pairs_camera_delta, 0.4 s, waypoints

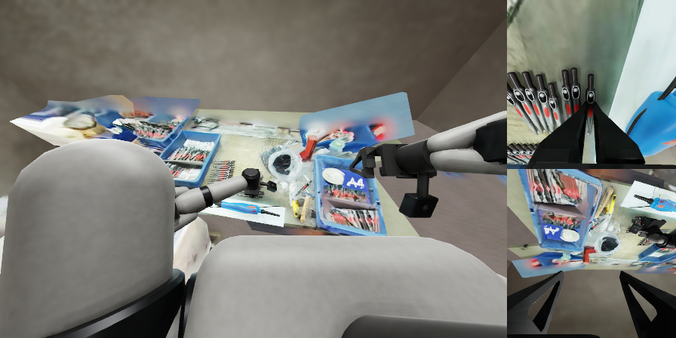R 304 -3 368, -3 17 98, -100 -1 -3, 89. L -5 134 714, -2 69 73, -10 72 -68, 10. Base. Camera 621, 0 -69 -72

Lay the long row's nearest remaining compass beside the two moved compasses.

L: position x=+3 y=+1 z=+0 rotation rx=-0.1 ry=+0.4 rz=-0.1 grip=-7 | base forward=+0 left=+0 turn_left=+0.0
